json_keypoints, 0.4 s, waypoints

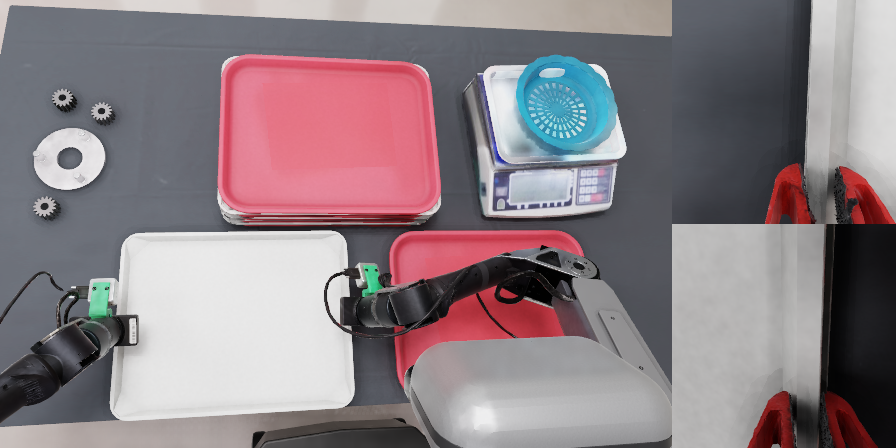R 266 48 43, 7 27 -96, -3 -96 -27, 8. L 275 485 42, 27 0 -96, -2 -100 0, 10. Camera 183 206 1010, 27 -14 -95, -7 -99 13
{"right": {"points": [257.3, 15.6, 158.5, 266.4, 61.5, 47.1, 265.7, 34.6, 39.5]}, "left": {"points": [242.9, 484.8, 157.8, 275.2, 469.7, 42.3, 275.8, 499.4, 42.4]}}

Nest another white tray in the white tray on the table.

{"right": {"points": [257.0, 15.8, 150.8, 266.2, 57.9, 38.4, 265.7, 38.7, 32.9]}, "left": {"points": [241.6, 486.4, 151.3, 274.3, 475.0, 36.0, 274.9, 494.9, 35.9]}}
